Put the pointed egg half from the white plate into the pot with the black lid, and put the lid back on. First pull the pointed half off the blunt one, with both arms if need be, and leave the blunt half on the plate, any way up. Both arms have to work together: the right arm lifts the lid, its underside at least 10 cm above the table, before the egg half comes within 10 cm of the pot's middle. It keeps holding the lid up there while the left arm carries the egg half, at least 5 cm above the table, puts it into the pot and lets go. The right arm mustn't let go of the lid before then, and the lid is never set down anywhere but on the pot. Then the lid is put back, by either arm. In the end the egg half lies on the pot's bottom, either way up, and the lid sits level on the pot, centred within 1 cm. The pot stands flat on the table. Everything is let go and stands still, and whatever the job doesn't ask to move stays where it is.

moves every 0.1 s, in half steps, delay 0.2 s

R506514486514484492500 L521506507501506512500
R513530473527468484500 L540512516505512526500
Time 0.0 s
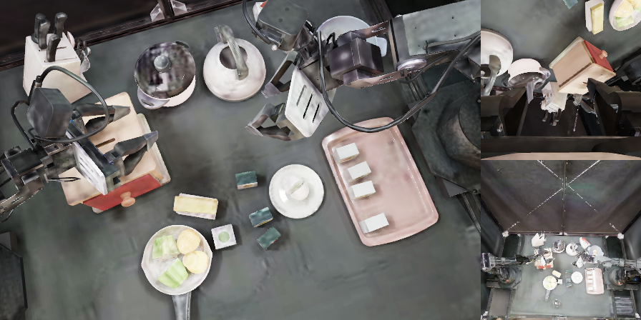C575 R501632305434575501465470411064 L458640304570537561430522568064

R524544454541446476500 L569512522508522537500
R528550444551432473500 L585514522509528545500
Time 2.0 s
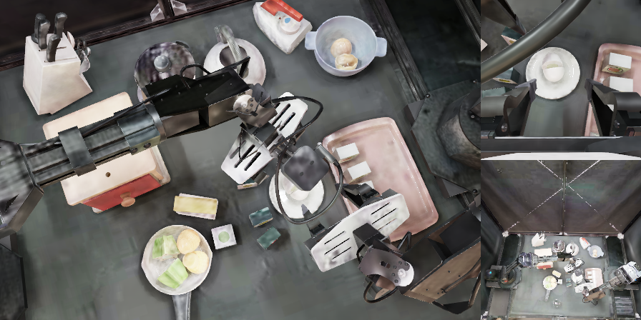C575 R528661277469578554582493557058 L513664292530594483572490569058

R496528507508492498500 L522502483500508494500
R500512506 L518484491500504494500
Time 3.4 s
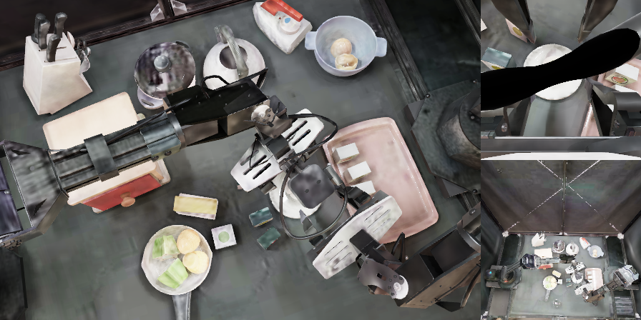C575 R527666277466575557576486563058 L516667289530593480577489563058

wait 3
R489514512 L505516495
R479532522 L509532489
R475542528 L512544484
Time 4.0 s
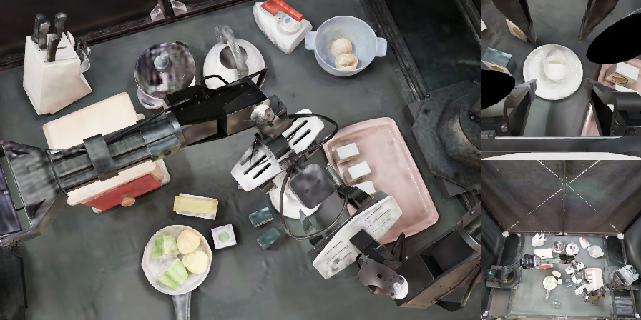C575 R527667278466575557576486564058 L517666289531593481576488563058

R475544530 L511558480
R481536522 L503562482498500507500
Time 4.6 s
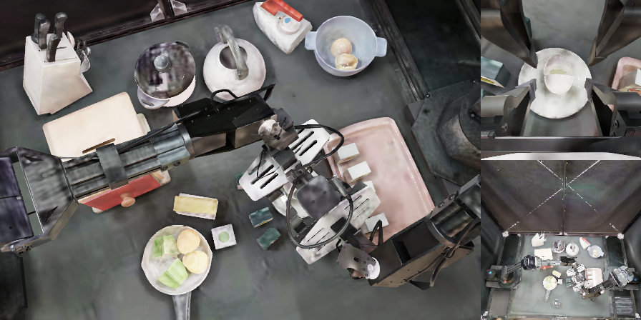C575 R522675283466575556576487563058 L520671286532593481577487563058

R499504502 L493532498498500507500
R499504502500502500490 L493532496498500507490
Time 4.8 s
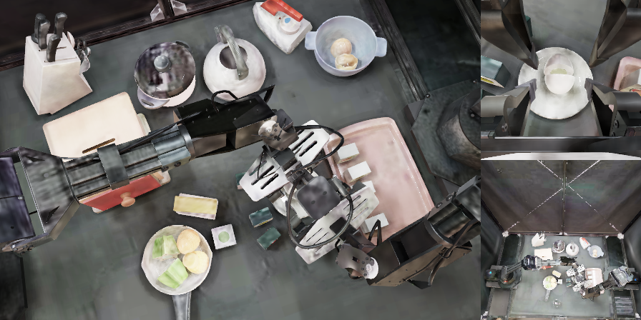C575 R522676283466575556576487564058 L520671286532593481576486563058

R499504502500502500490 L493530498497500505490
R501502502500500500481 L496520501499500502481
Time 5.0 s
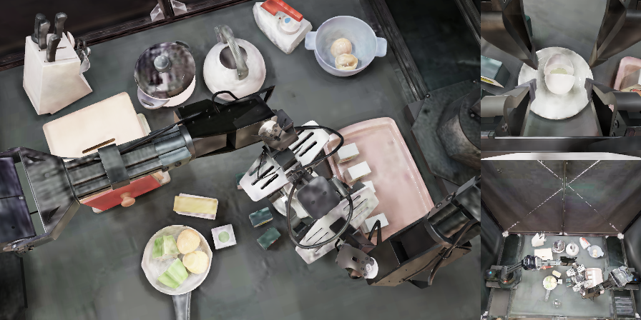C575 R522676283466575556576487563054 L520673286531593481577487563054

R500500500499500498481 L498512499499500502481
R499500498499500498481 L498506499501500502481
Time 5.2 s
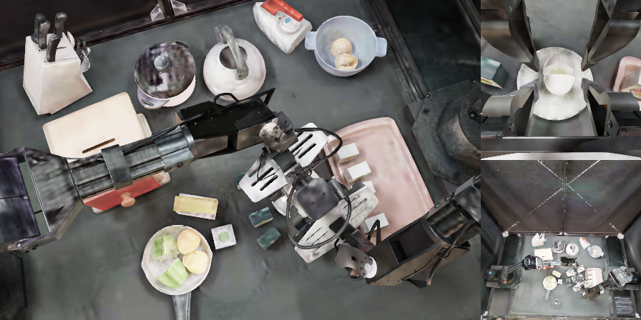C575 R522676283466575557576487563043 L519674286530593480577488563043

R500500500500500500481 L500502500500500500481
R500500500500500500481 L498504501500500500481
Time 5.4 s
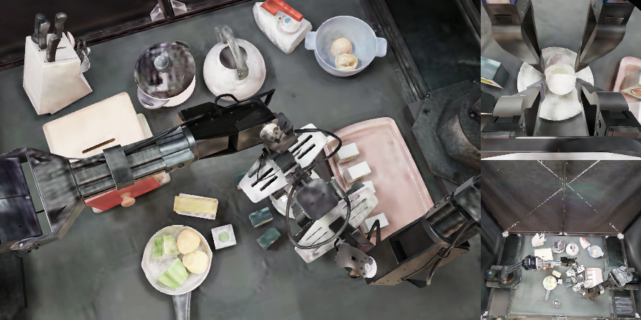C575 R522676283466575556576487563035 L519675286530593480577488563035

R500500500500500500490 L500502500500500500490
R500500500500500500490 L498504499501500502490
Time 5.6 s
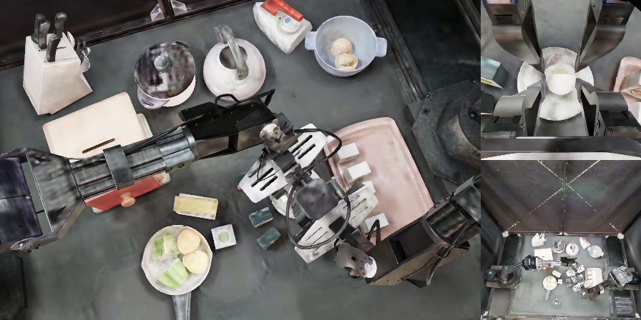C575 R522676283466575556576487563035 L519675286530593480577488563035

R500500500500500500490 L498502499501500502490
hold
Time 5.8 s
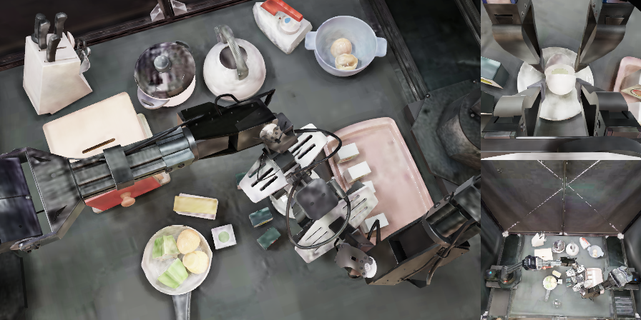C575 R522676283466575556576487563035 L519675286530593480577488563035

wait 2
R500498500 L499500502
R502494499 L497498503
R501496498 L495496505
R501496498 L495496505
R503496497 L492498509
R503496497 L489496512
R505496496 L487494512
R505496496 L487492514
R503498497 L487480514
R501498502 L485472515
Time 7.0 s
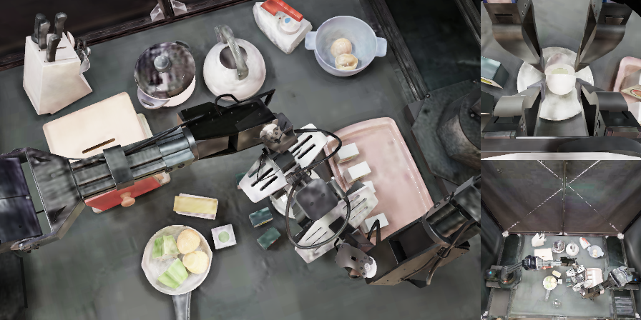C575 R522676283466575557576486563035 L519675286530593480577488563035

R497498505 L489454513
R491498507 L497436511
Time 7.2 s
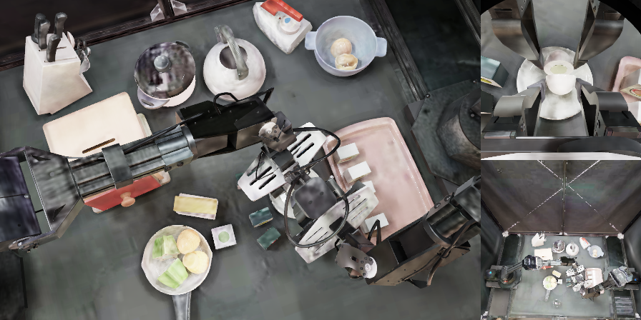C575 R522676283467575557576486563035 L518675286529594480577490563035

R493498504 L502440514500498494490
R495498504 L509444516502498491490
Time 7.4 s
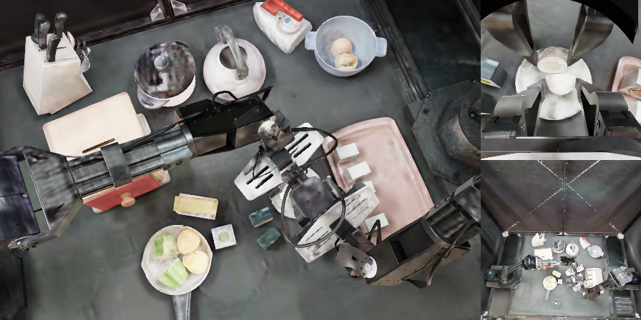C575 R522676284467575557577486563035 L516674286526594479578493562035

R496498499 L509456516502496491490
L509458516504496491490
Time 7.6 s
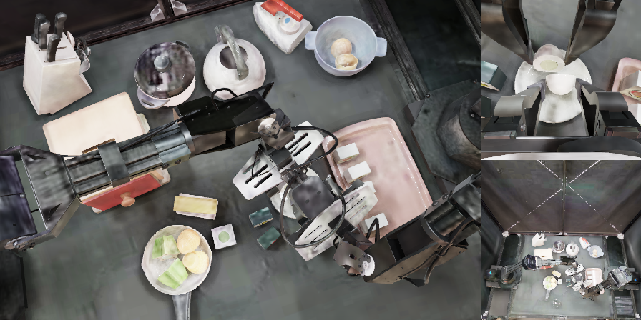C575 R522676284467575557577486562035 L516672286526594479578493562035

L509460516504496491490
L508462514502498491490
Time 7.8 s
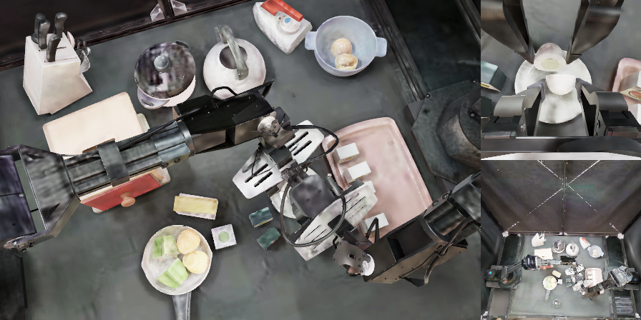C575 R522676284467575557577486562035 L516672286526594479578493562035

L505472511500498494490
L504482507
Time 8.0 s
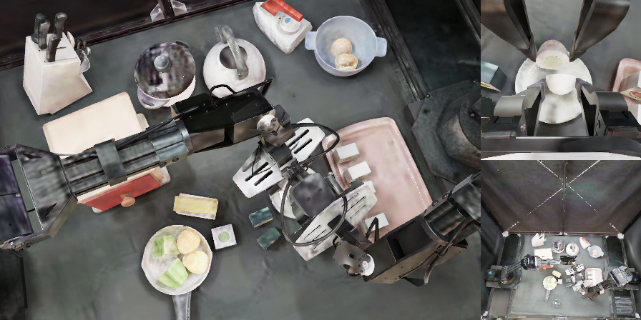C575 R522676284467575557577486563035 L516669287528594479578491562035

L503488503
L504494501
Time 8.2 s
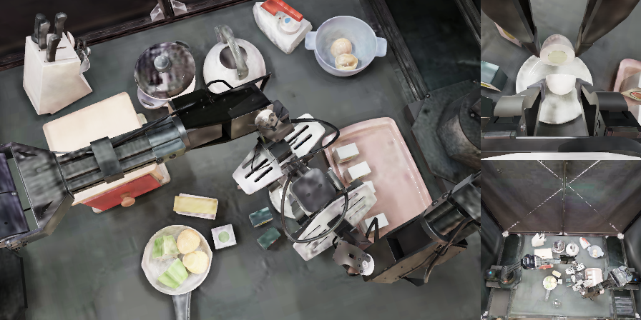C575 R522676284467575557576486563035 L517668288529594480577490563035

L502498499
hold
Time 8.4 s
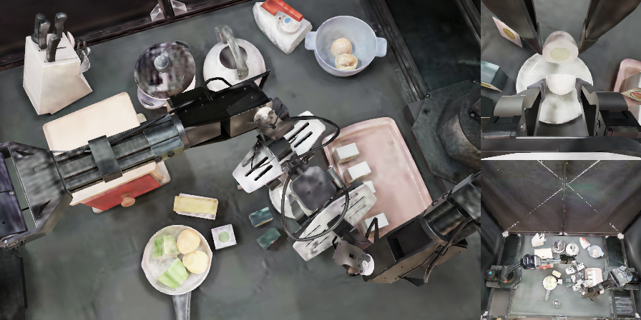C575 R521676284467575557576486563035 L517667288530593480577489563035

hold
hold
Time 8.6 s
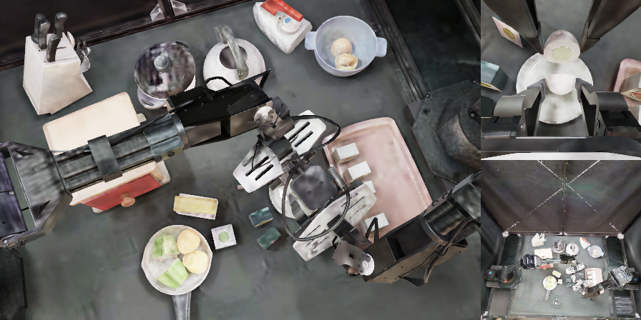C575 R521676284467575557576486563035 L517667288530593480577489563035

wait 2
R502500501500500500516
R500500500500500500516
R500500500500500500511
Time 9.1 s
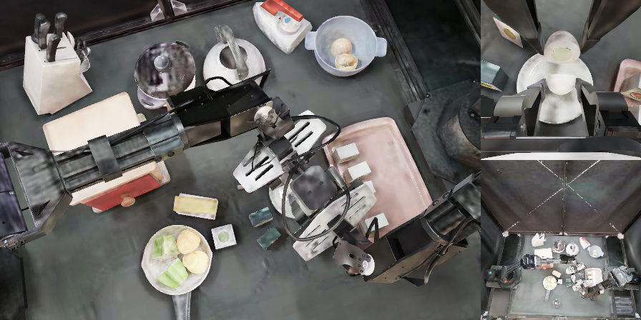C575 R521676284466575557576486563038 L517667288530593480577489563035

hold
hold
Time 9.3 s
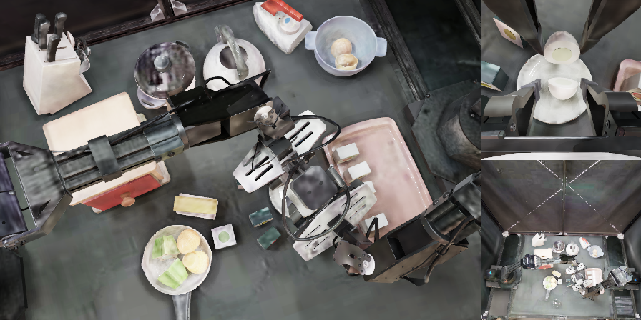C575 R521676284466575557576486563049 L517667288530593480577489563035

hold
hold
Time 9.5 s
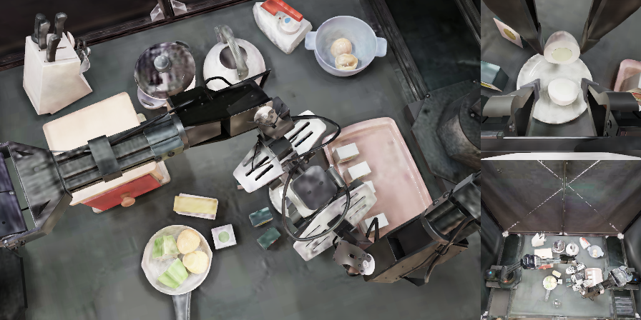C575 R521676284466575557576486563049 L517667288530593480577489563035

R505480495 L498486501
R509458489498502501500 L496466501
R502446491489518505500 L471442516496486501490
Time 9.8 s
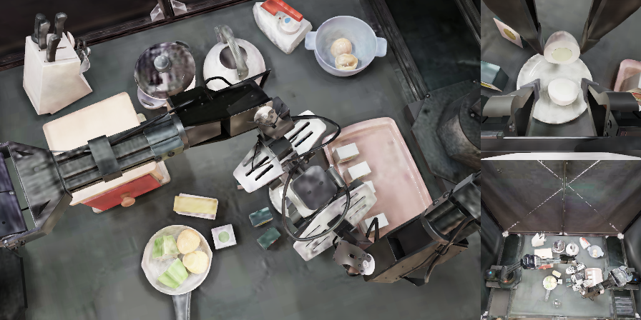C575 R522675284467575557576486563049 L517667288529593479577490563035

R491444490477532508500 L445420532494474502490
R470458504468548513500 L407420547489462505490
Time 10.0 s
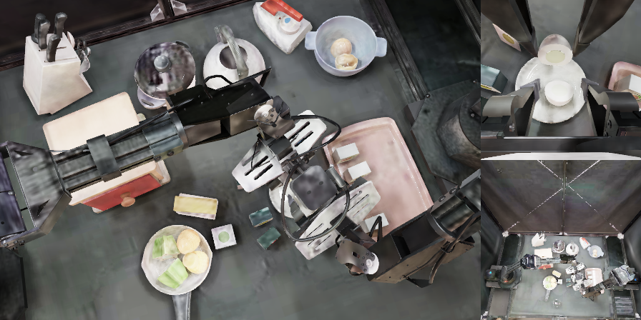C575 R523671284468576557578487561049 L516663288529593479576490564035

R454470521463562517500 L385432549485454506490
R438476536460570522500 L371444543485450506490
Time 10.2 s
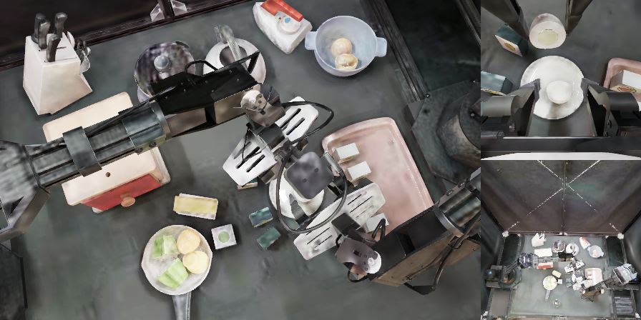C575 R521667284473580554585494552049 L509655292531593480569492572035

R428476541460572526500 L365448536485450506490
R419472552463576529500 L365454528487450506490
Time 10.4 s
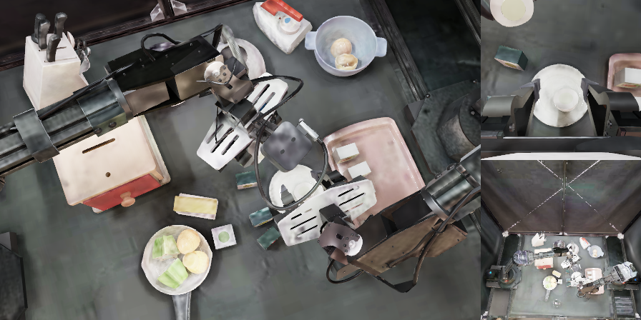C575 R517666288480584550595503532049 L498649297532593481557497582035

R411468561463578531500 L364460526487448506490
R401466576464580533500 L363466524489446505490
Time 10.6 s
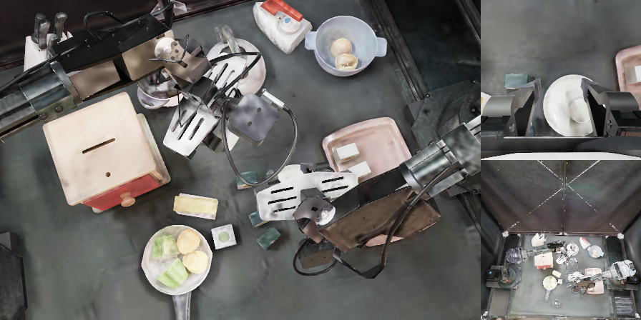C575 R511664293484588545599514509049 L486643300534593483544501590035

R395466586464580533500 L363470522490446503490
R391468593464582535500 L369478521492444502490
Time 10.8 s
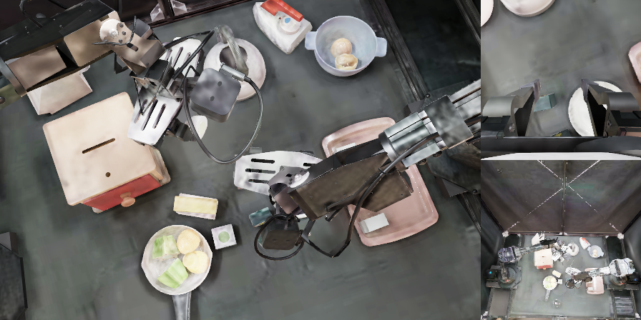C575 R504661299485591539596523483049 L474639302535592486528504596035

R389468594464582535500 L376480518494444500490
R387468594460586534500 L390490517492444500490
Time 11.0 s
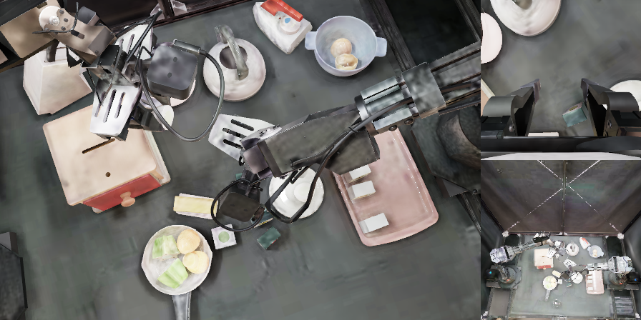C575 R495658308485593534585529457049 L462635305538592491511506599035

R385468593456588535500 L401496518492444500490
R387468592452590535500 L414506520490444501490
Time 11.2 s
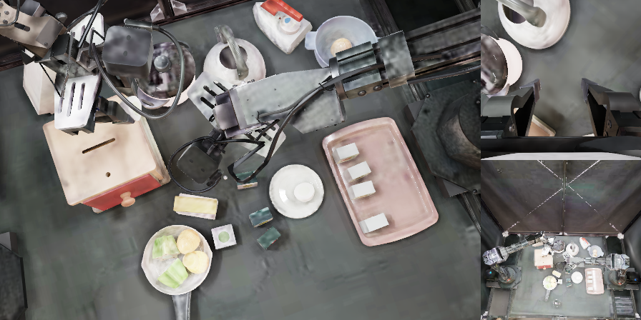C575 R486656317484595527568531433049 L452632307540591496494507600035

R390470589448588536500 L421510522489442499490
R405472581450576531500 L427518529489434497490
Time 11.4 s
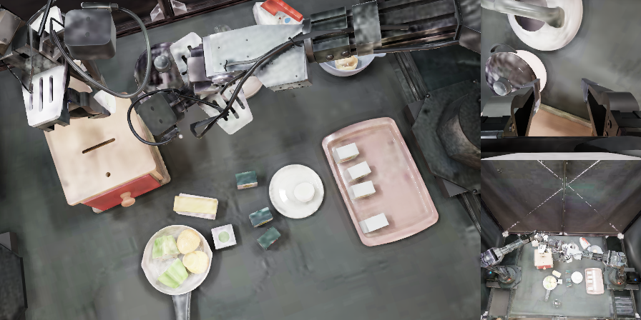C575 R477654325481596519543526414049 L444630308541591502476509597035

R419478573454566528500 L429522537487426498490
R442488545469544521500 L438534545484416496490
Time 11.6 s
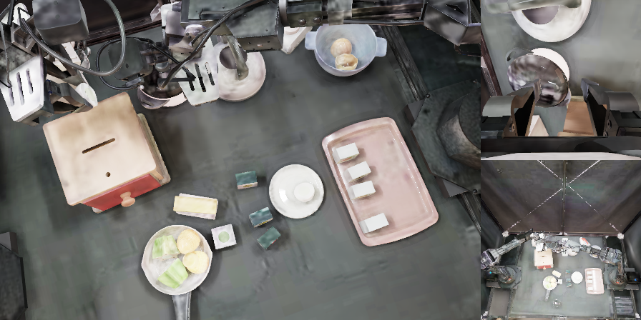C575 R469652333476597510518514403049 L438629311542590508458512590035

R460498526482524516500 L441544550481408493490
R472502504493510510500 L457546546485418492490
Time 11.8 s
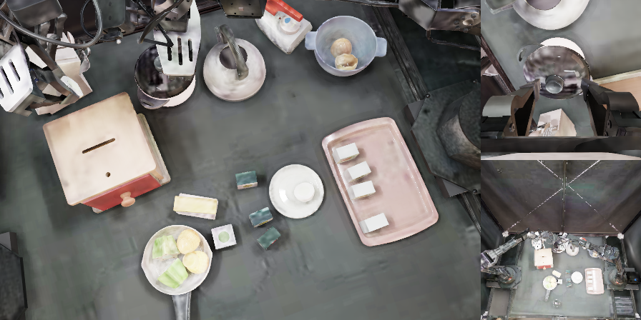C575 R465652339472596504500504400049 L432630315541590515436516575035

R479504498496506507500 L465546539486434494490
R483498499497504505500 L481536522491464498490
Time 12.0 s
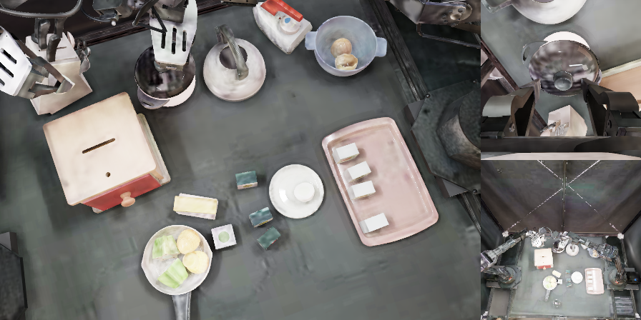C575 R464653340470595502498502400049 L428632319539589523418522553035

R485496498 L490532509492486502490
R487490498 L495530504493496504490
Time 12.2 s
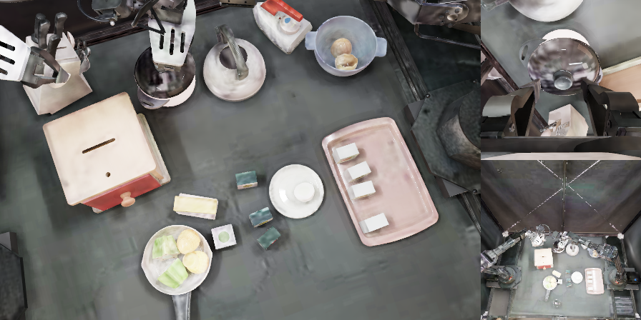C575 R463654340470595502497501400049 L426633321538589527412525540035

R486488496498502507500 L496530501493498504490
R487488498498502507500 L496530501493498504490
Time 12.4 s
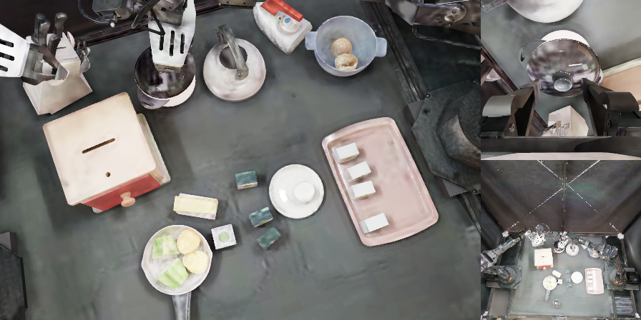C575 R463654340470595502497501400049 L426633322538589527412525539035

R485488500500502506500 L496530501493500504490
R489490499 L496522501
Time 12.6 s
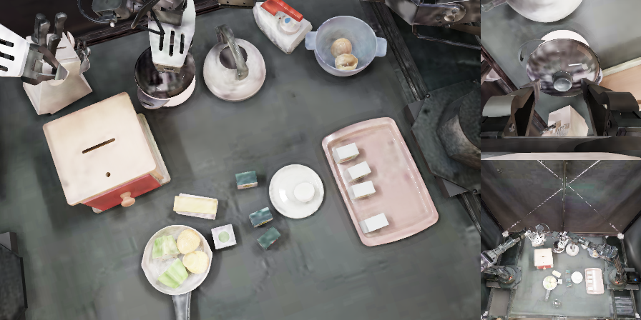C575 R463654339469595502497501400049 L426634322537589527411525539035

R492492500 L498516501
R496496499 L500508500
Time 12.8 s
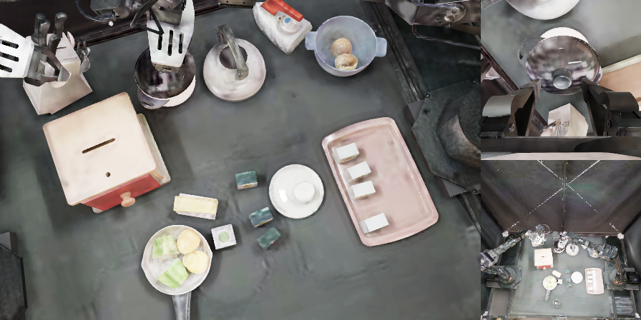C575 R462653340468595502496501400049 L426636322536590525411525538035

hold
hold
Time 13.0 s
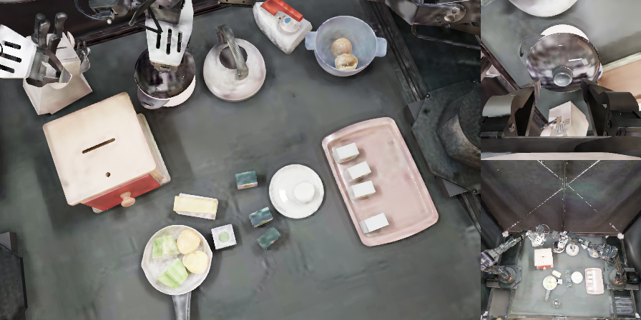C575 R462653340468595502496501400049 L426637322536590525411525538035

hold
hold
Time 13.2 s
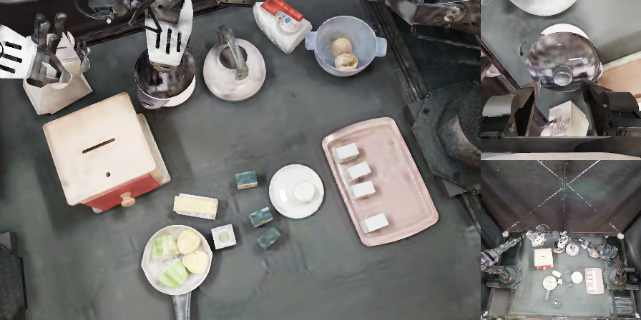C575 R462653340468595502496501400049 L426637322536590525411525538035

hold
R494512502
R488524501
R486532502
R486536502
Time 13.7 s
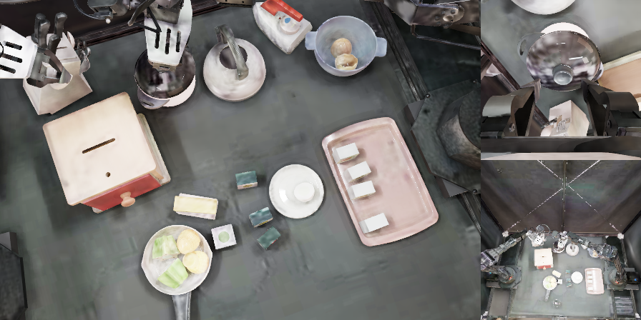C575 R461654340467595502496501400049 L426637322536590525411525538035

R490528501
R492522500
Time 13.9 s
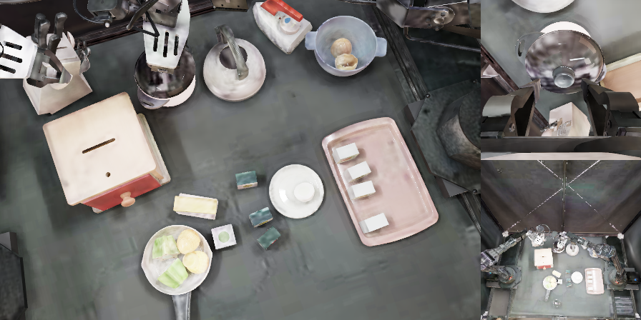C575 R459657340467595502495501400049 L426637322536590525411525538035

R496512499
R498508499
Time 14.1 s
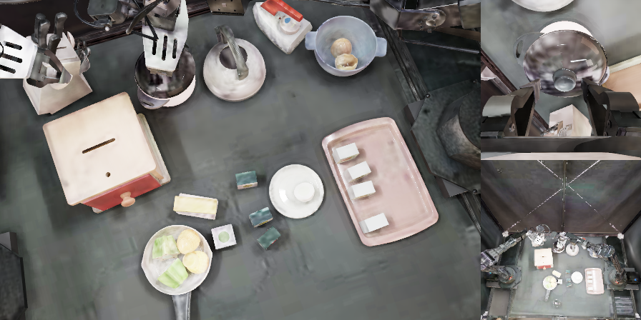C575 R459659340467595502495501400049 L426637322536590525411525538035

R499504498
hold
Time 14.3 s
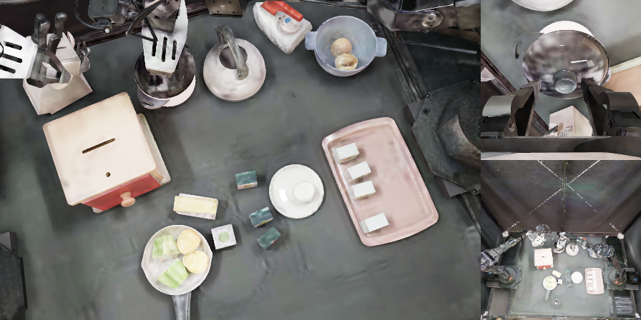C575 R459660341468595502495501400049 L426637322536590525411525538035

R501502498499498498490
R501502498499498498490
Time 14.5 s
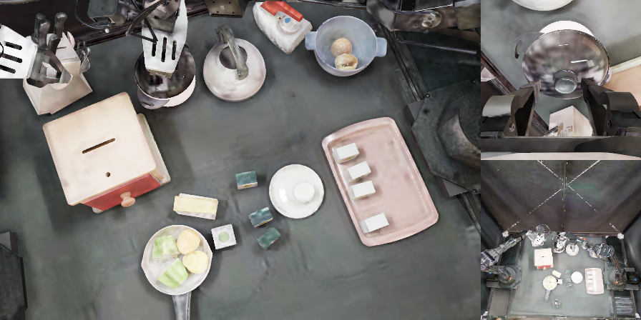C575 R458660341467594502495501400049 L426637322536590525411525538035

R501502498500498500481
R499502498500500500481
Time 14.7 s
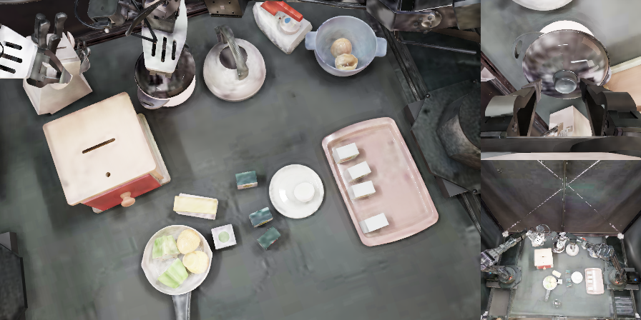C575 R458660340468595502495501400041 L426637322536590525411525538035

R501502498500500500481
R502502499499500498482
